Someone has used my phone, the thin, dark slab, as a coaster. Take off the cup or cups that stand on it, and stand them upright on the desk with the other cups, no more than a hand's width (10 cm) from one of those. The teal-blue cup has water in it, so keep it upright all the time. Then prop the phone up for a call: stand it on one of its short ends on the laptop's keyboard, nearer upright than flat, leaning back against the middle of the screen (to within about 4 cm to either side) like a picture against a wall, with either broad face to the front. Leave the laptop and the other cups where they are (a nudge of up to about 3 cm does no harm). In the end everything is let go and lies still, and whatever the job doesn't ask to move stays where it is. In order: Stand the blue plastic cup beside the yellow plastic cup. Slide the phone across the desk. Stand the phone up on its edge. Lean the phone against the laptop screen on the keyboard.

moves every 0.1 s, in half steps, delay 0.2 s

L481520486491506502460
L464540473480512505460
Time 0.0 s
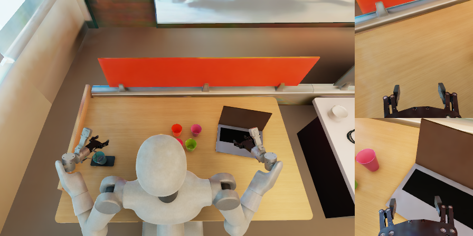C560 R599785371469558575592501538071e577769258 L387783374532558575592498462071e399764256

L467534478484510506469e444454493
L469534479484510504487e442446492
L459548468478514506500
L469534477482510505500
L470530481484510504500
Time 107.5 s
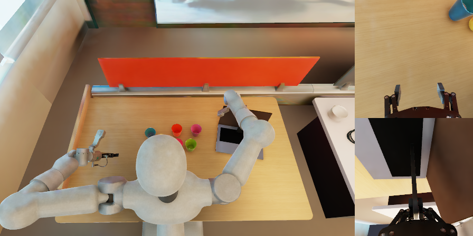C560 R616793404551585486520504598008e587702341 L401800355527589536596478484067e367691271

hold
R499502504
R500506506
R500508506499500504493
R500508506
R500506506
R498508506498500501493
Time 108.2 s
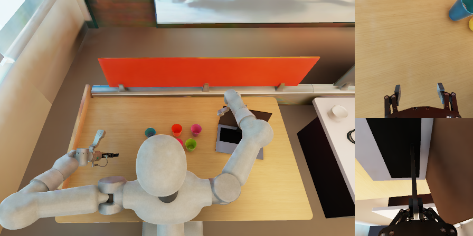C560 R616794406549586486520504598008e586703342 L401800355527589536596478484067e367691271

R500508506
R502508507
R501510504498500501493
R501506502
R500506500
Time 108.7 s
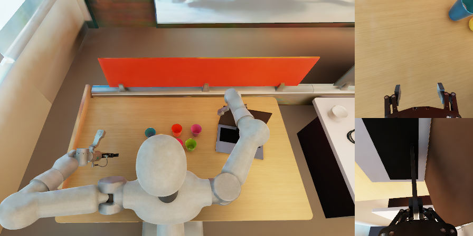C560 R617796407548586485520506598008e584706344 L401800355527589536596478484067e367691271

R500508500
R500508500
R500508500
R499508502
R500500500
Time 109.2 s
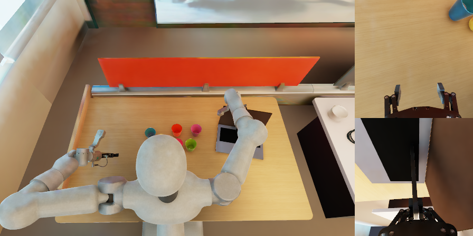C560 R617797407548586484521507598008e582708344 L401800355526589536596478484067e367691271

hold
hold
hold
hold
R500500500500500500523
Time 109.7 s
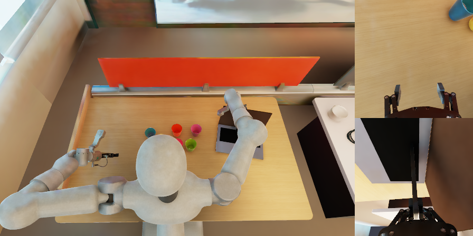C560 R617797407548586484520507598008e582708344 L401800355526589536596478484067e367691271

R500500500500500500523
R500500500500502500519
R500500500500502500505
hold
hold
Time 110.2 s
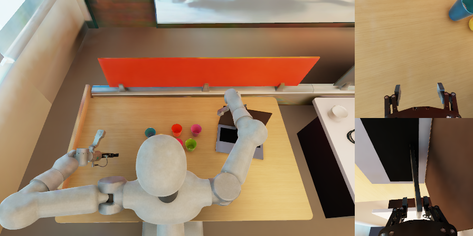C560 R617797407548586484521506598029e582708344 L401800355526589536596478484067e367691271

hold
R506502508504500499500
R510504517511500497500
R512502524518500497500
R512498524522500496500
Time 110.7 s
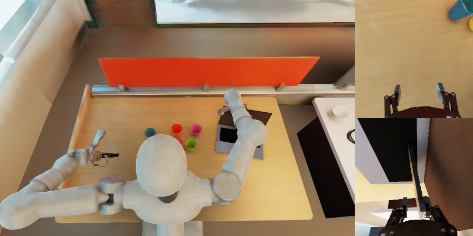C560 R617798409549586486521504598030e583708344 L401800355526589536596478484067e367691271

R510494525526500495500
R508496525526500495500
R505496520526500495500
R504496516528500495500
R503496511526498497500
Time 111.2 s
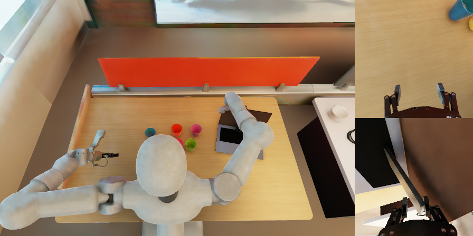C560 R619797415553585505521481596030e588706340 L401800355526589536596478484067e367691271

R504494507523500498500
R501494504519500497500
R499494502515500498500
R498492501509500498500
R498490499506500500500e514506487
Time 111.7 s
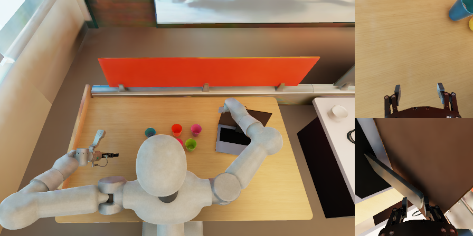C560 R620796418556580522519461590030e596705334 L401800355526589536596478484067e367691271

R493470490e520492479
R487456473
R479450465
R473456457
R470462452
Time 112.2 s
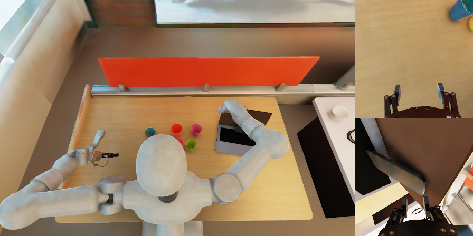C560 R618790415557579525519458589030e600702330 L401800355526589536596478484067e367691271

R469460454
R469460454
R469460454
R482476474
R495490495
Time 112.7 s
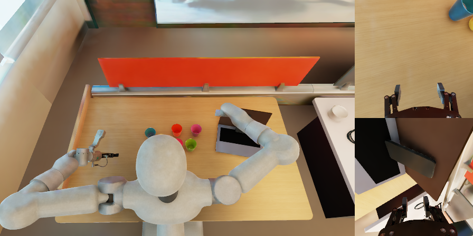C560 R610781402557579525519458589030e605696322 L401800355526589536596478484067e367691271

hold
hold
hold
R500498500500500500540
R500498500500500500540
R500500500500500500529
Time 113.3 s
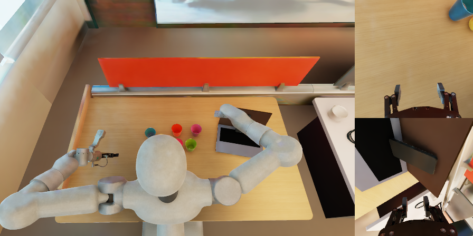C560 R608779400556579526519457588035e607694320 L401800355526589536596478484067e367691271

R501500498498500499511
R500500500
hold
hold
hold
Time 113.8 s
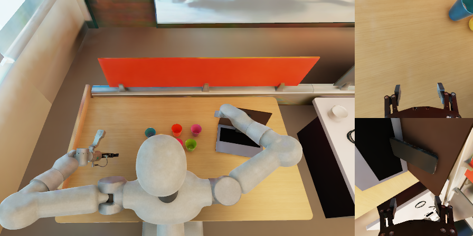C560 R609778400557579525519458589070e606693320 L401800355526589536596478484067e367691271

hold
hold
hold
hold
hold
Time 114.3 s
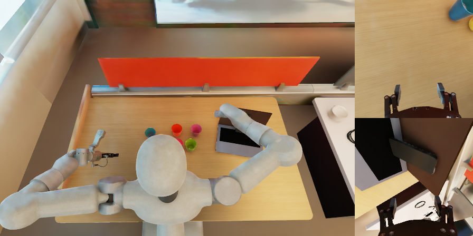C560 R609778400557578525519458589070e606693321 L401800355526589536596478484067e367691271

hold
hold
hold
hold
hold
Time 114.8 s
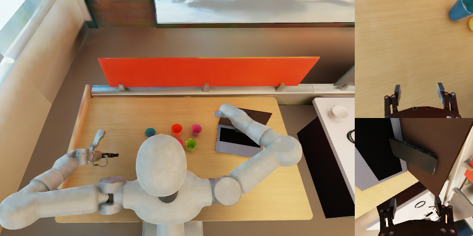C560 R609778400557579525519458589070e606693321 L401800355526589536596478484067e367691271

hold
hold
hold
hold
hold
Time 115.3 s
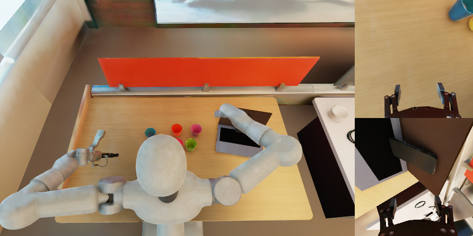C560 R609778400557579525519458589070e606693321 L401800355526589536596478484067e367691271

done
